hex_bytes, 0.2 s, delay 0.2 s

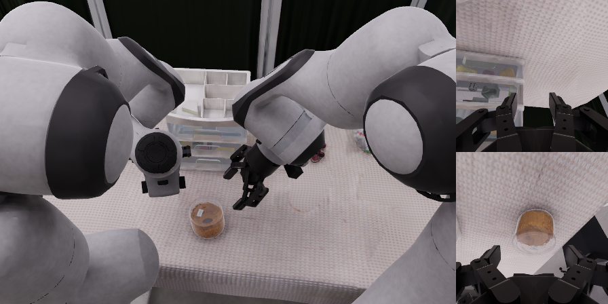R 17 790 539, -55 82 -15, 25 -1 -97, 85. L -156 755 624, -13 77 63, -98 -2 -17, 43. Camera 911, 1 77 64, 100 -1 0

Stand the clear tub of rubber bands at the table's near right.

80A8047FE7FB80C7FD00580780C8278357EE81F833
